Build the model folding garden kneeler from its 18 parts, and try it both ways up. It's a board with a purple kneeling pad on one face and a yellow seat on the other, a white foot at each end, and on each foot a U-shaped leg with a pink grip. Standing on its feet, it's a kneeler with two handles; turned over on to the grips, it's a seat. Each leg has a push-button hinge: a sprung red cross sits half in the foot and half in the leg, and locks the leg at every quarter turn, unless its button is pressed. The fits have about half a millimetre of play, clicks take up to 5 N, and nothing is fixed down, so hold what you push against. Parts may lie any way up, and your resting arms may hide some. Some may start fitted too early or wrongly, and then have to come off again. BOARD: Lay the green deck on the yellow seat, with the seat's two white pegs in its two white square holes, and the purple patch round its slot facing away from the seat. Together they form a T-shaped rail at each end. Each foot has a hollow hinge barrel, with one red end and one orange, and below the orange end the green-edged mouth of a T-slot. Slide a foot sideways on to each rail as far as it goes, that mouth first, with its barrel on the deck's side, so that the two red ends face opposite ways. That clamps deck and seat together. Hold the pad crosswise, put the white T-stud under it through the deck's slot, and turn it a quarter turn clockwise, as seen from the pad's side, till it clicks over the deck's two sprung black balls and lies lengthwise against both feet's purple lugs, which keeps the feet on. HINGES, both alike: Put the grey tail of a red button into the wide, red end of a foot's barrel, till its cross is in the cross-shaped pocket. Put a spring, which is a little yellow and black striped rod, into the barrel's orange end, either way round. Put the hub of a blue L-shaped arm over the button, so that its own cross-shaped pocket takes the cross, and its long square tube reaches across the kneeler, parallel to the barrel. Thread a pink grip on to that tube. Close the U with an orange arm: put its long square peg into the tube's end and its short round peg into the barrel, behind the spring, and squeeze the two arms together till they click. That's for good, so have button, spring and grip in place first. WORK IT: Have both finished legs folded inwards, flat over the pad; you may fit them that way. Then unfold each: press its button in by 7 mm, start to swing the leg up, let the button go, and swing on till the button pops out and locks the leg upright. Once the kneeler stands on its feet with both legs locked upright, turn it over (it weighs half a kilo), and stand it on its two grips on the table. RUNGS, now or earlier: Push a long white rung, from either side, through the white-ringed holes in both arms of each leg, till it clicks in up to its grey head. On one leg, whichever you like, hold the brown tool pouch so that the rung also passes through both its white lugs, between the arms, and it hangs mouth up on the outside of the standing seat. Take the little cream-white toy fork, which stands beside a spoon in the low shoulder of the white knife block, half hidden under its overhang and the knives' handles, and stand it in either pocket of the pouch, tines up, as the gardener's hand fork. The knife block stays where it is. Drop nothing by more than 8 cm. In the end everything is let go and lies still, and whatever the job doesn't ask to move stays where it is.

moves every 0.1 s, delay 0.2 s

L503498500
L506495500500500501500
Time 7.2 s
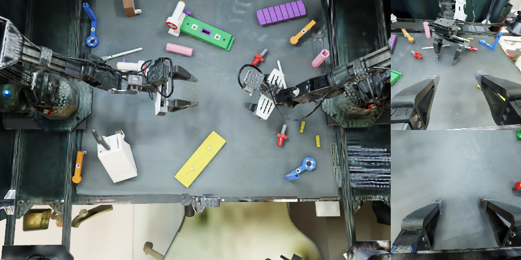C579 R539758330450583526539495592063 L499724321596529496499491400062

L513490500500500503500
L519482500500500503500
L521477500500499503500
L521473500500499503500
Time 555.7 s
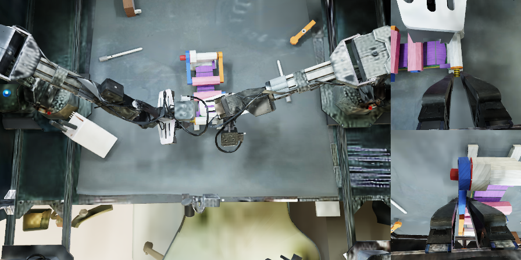C579 R521746320501597526400503492012 L494743304566575503504500400010

hold
R500500501500499499490
L500501500
L500502500
R500500501500501498490 L500502500
L499503500
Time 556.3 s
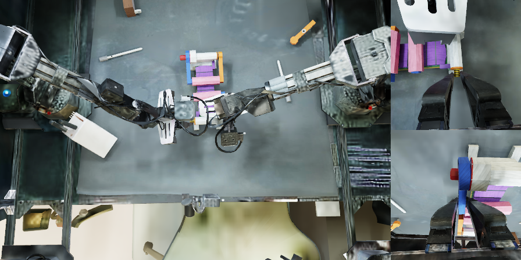C579 R521746320501596526400504491012 L494743304566575503504500400010

R501500500500500497490 L499502500
L499502500499499501514
L499502500500499501510
L499502499500499501507
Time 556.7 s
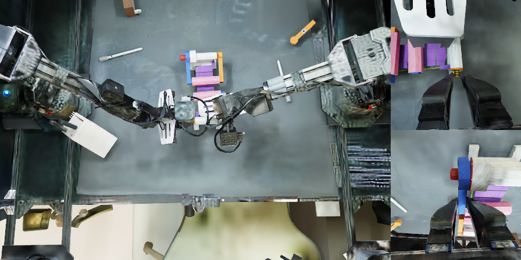C579 R521746320504596526401506491012 L494744304566575503504500400011

L499502500
hold
hold
L497497499
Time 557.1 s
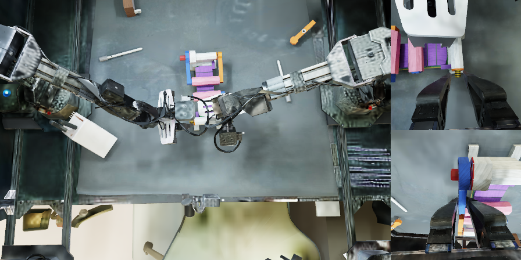C579 R520746320504596526401507491012 L494744305565576503504501400020

L495494499
L492490498
L490487498
L490488498
L490492499
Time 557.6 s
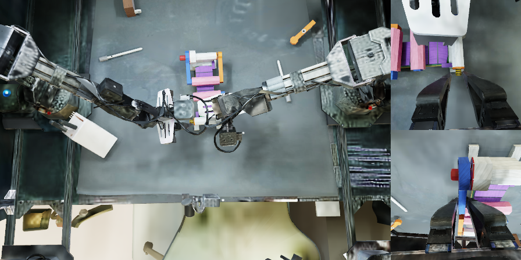C579 R521746320504596526401507491012 L493742305565576504506500400020

L490494499
L492496500
L492496499
L492496500
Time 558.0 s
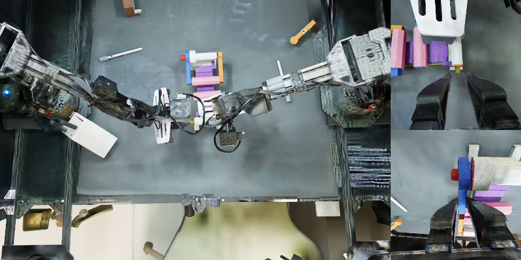C579 R521746320504596526401507491012 L491739305565576504506500400020

L491495499
L491497499
L494498499
L495500500
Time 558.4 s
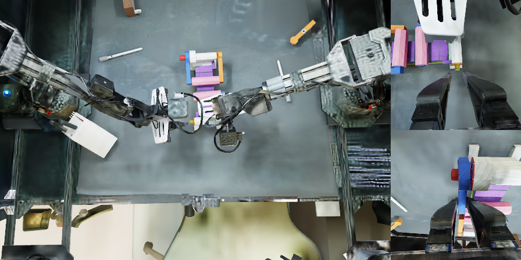C579 R521746320504596526401507491012 L490738304565576504506500400020

L495500500
L495500499
L495501500
L497500499
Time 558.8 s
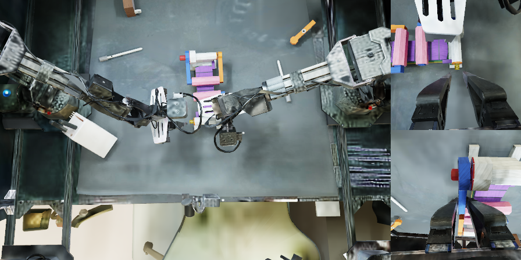C579 R521746320504596526401507491012 L489737304565576504506500400020

hold
hold
hold
hold
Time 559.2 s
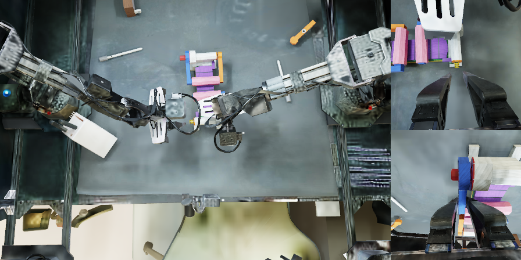C579 R521746320504596526401507491012 L488737304565576503505500400020

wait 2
R499500500500501501490
R500501500499502502490
R500501500499502503490
R500501500499503505490
R501500501499504505490
R500499501499503505490
R501498501499502504490
R501498501499502503490
